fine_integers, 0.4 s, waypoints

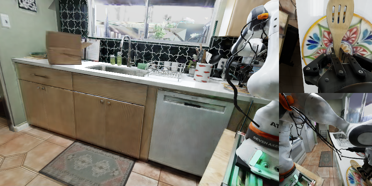R 616 155 47, -2 0 -100, 89 46 -2, 19. Camera -706 108 278, 73 60 -33, 65 -75 9
61644,15480,4673,-16311,-26672,201,1911

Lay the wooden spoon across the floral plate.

63670,14501,3856,-15944,-26996,-6,34
